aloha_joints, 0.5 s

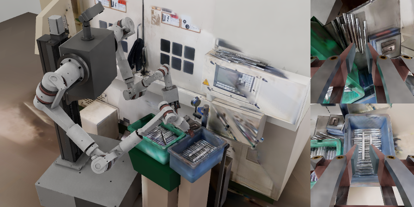R joints 149 -77 -118 -82 57 97 -22, 573 -79 223, 28 52 -81, 88 -47 0, 21. L joints 57 113 105 96 -160 125 -139, 419 160 130, 17 4 -99, 79 60 16, 20. Camera 872 -1411 1333, -28 78 -56, 94 34 0
[0.994, 1.979, 1.828, 1.677, -2.784, 2.184, -2.420, 0.26, 2.603, -1.352, -2.057, -1.436, 0.994, 1.685, -0.387, 0.27]

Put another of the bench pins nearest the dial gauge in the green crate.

[1.037, 1.962, 1.579, 1.528, -2.797, 2.030, -2.364, 0.27, 2.601, -1.351, -2.060, -1.433, 0.993, 1.682, -0.391, 0.28]
